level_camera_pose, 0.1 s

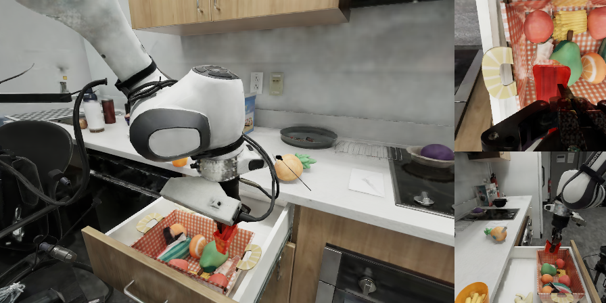R -17 349 440, 0 97 22, -88 -11 46, 1. Camera 551, 0 36 93, 100 1 0
R496587360500597522412489546001

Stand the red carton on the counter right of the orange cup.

R495584365500598518416490553000
